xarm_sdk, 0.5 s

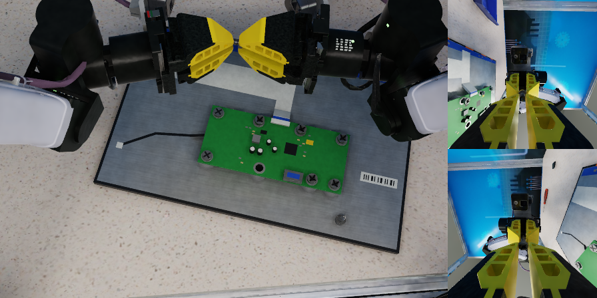R 331 -37 168, 18 98 1, -1 1 -100, 13. L 334 -7 169, 13 -99 -2, 3 -1 100, 9. Camera -19 31 711, 37 -5 -93, -8 -100 2
right.set_servo_cartesian([330.6, -37.3, 168.3, -89.4, 0.6, -10.2])
right.set_gripper_position(117)
left.set_servo_cartesian([334.2, -6.7, 168.6, 91.0, 1.7, 7.6])
left.set_gripper_position(80)

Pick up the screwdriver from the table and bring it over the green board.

right.set_servo_cartesian([331.4, -38.5, 170.1, -90.0, 0.5, -10.2])
right.set_gripper_position(0)
left.set_servo_cartesian([334.1, -3.8, 170.8, 91.5, 1.2, 7.5])
left.set_gripper_position(203)
